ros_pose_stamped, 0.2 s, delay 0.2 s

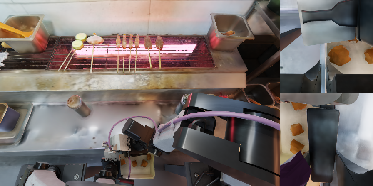R 104 6 44, -9 48 -87, 99 13 -3, 38. L 34 99 -30, 54 -6 -84, 0 -100 7, 4. Camera 42 -5 699, 47 -2 -88, -1 -100 1
right_pose: {position: {x: 0.1041, y: 0.0057, z: 0.0442}, orientation: {x: -0.640, y: -0.725, z: -0.157, w: 0.199}}
right_gripper: {position: 0.0382}
left_pose: {position: {x: 0.0340, y: 0.0992, z: -0.0303}, orientation: {x: 0.959, y: 0.009, z: 0.281, w: 0.032}}
left_gripper: {position: 0.0035}

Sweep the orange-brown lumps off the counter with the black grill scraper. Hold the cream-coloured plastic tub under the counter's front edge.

right_pose: {position: {x: 0.1327, y: -0.0360, z: 0.0912}, orientation: {x: -0.698, y: -0.672, z: -0.177, w: 0.175}}
right_gripper: {position: 0.0000}
left_pose: {position: {x: 0.0341, y: 0.0991, z: -0.0303}, orientation: {x: 0.959, y: 0.009, z: 0.282, w: 0.032}}
left_gripper: {position: 0.0000}
